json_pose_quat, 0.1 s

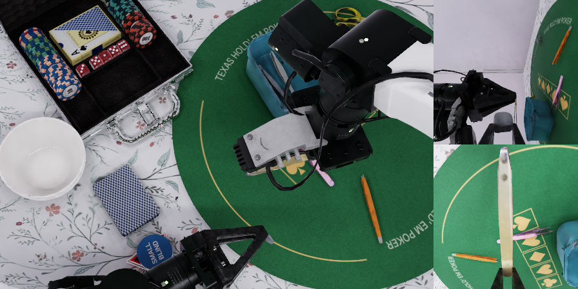R 270 -162 126, -4 3 -100, 95 32 -3, 8. L 155 -81 137, 50 -87 0, 0 0 -100, 17. Camera -16 6 879, 36 -5 -93, -1 -100 5
{"right": {"position": [0.270, -0.162, 0.126], "rotation": [0.024, -0.582, -0.813, 0.000], "gripper": 0.008}, "left": {"position": [0.155, -0.081, 0.137], "rotation": [0.182, -0.180, 0.683, -0.685], "gripper": 0.017}}

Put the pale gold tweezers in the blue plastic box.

{"right": {"position": [0.293, -0.159, 0.122], "rotation": [0.018, -0.684, -0.729, -0.002], "gripper": 0.005}, "left": {"rotation": [0.182, -0.180, 0.683, -0.684], "gripper": 0.015}}
